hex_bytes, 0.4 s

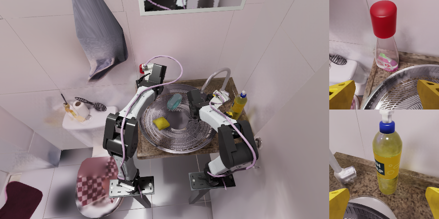R 282 757 502, 86 33 40, 43 -1 -90, 93. L -96 714 627, -29 62 73, 95 7 31, 74. Camera 930, -1 84 54, 100 1 0

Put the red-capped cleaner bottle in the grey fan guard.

8008008008008008000228947EB81E7D087F82737A
